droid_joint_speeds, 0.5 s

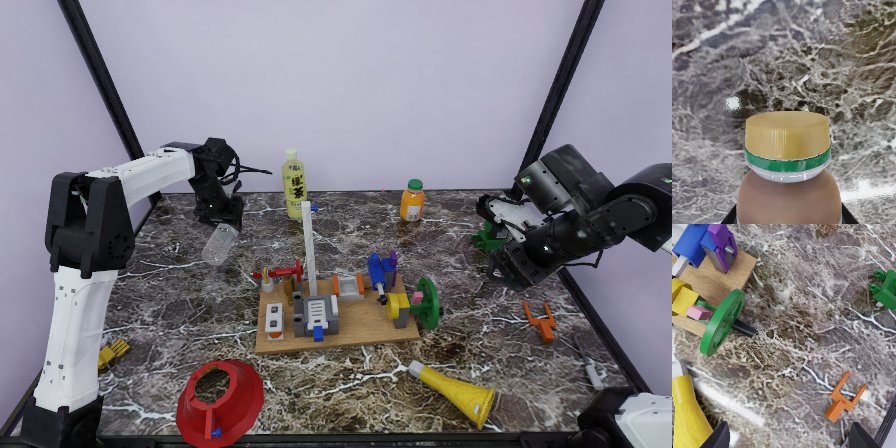R joints 36 63 68 -68 10 -2, 220 -287 223, 46 12 -88, 51 -85 15, 68. L joints -15 132 118 -60 -2 -5, 500 273 73, 26 -5 -96, -15 -99 1, 51. Camera -171 -6 653, 76 1 -65, 0 -100 -1

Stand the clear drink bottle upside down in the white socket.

[0.58, 0.18, 0.07, -0.11, 0.52, -0.08, 0.28, -0.04, -0.15, -0.02, -0.04, 0.11, -0.04, 0.58]
